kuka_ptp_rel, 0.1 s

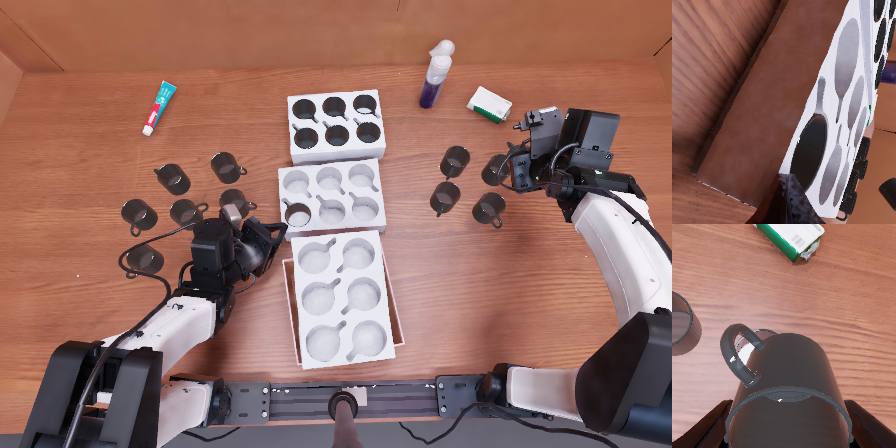R joints -11 90 63 -24 0 -22, 408 -335 149, 61 -13 -78, 10 -97 23, 49. L joints -8 84 18 29 26 -71, 314 131 67, 65 -54 -53, 40 -35 85, 0. Camera 64 30 795, 33 -1 -94, -2 -100 0

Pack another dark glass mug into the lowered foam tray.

R: PTP_REL {A1 2.60, A2 -2.35, A3 -5.08, A4 9.64, A5 0.11, A6 2.65}
R: GRIP(37.6)
